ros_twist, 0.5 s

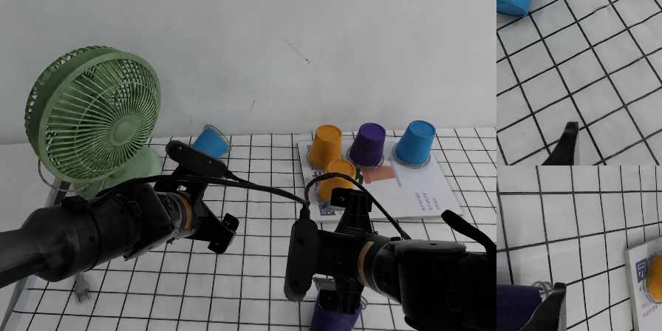R 272 -59 125, 61 22 -76, 79 -15 60, 96. L 338 123 111, 57 -16 -80, -46 -87 -15, 83. Camera 13 37 584, 67 2 -74, 0 -100 -3

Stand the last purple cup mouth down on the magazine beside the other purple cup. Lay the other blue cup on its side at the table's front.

right_twist: {linear: {x: -0.075, y: 0.007, z: -0.010}, angular: {x: -0.49, y: -0.07, z: 0.36}}
right_gripper: {position: 0.098}
left_twist: {linear: {x: 0.115, y: -0.007, z: -0.013}, angular: {x: 0.22, y: 0.01, z: -0.02}}
left_gripper: {position: 0.082}
